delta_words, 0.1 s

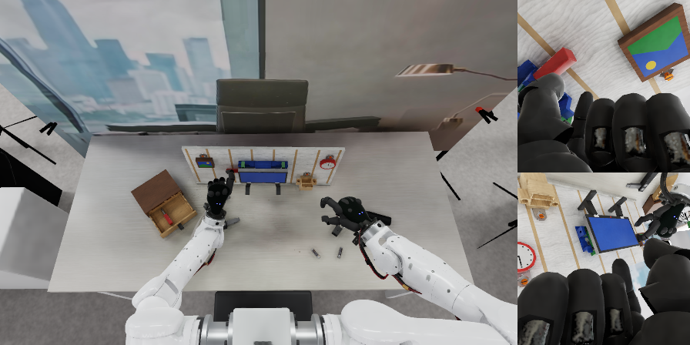R 193 954 341, -85 52 4, 5 14 -99, 24, tips -18 -132 192, -8 -160 191, -19 -118 105, -9 -115 98, 5 -116 88. L -134 1056 526, 34 27 90, -7 -95 31, 24, tips -18 139 199, -12 165 191, -13 122 113, 1 121 103, 13 122 91. Camera 1233, -1 89 45, 100 2 0

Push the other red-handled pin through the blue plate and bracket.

R right 0 open 1t501500500i500501499 L left 13 up 3 near 6 tipnear 3 cw 2 tipleft 2 open 2t500500500i501499500r500500500l500500500
